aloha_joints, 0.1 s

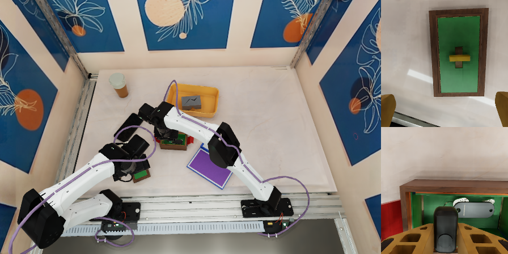R joints 57 141 133 -76 11 61, 305 92 66, 19 -2 -98, -9 -100 0, 20. L joints -38 58 39 -63 -13 -59, 151 236 81, 22 10 -97, 37 -93 -1, 91. Camera -172 -12 961, 51 0 -86, -2 -100 -2
[-0.658, 1.015, 0.678, -1.102, -0.229, -1.025, 0.98, 0.993, 2.468, 2.315, -1.321, 0.185, 1.060, 0.21]

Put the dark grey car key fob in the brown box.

[-0.658, 1.015, 0.678, -1.102, -0.229, -1.025, 0.98, 0.995, 2.454, 2.246, -1.261, 0.181, 1.062, 0.17]
